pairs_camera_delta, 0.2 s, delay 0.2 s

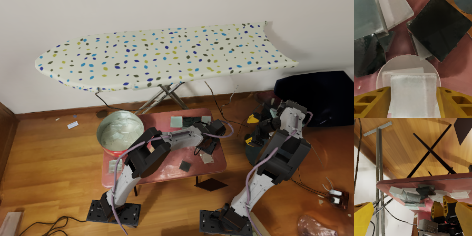R 343 63 884, -47 27 84, -23 88 -41, 94. L 135 137 933, 15 29 95, 86 44 -27, 50. Camera 868, 2 -57 -82

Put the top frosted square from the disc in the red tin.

R: position x=+0 y=+0 z=+0 rotation rx=+0.0 ry=+0.0 rz=-0.1 | L: position x=-1 y=-33 z=-40 rotation rx=+2.8 ry=+2.7 rz=-2.2 grip=-4
